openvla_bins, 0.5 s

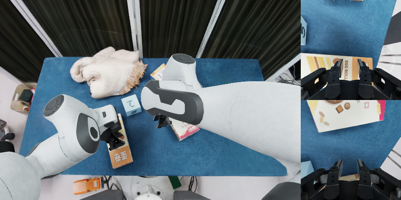R 32 91 791, -20 65 73, 34 75 -57, 30. L -123 156 748, 39 44 81, 34 75 -57, 30. Camera 874, 0 -37 -93

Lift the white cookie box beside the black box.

181 112 136 127 125 122 90 182 117 134 127 126 122 90
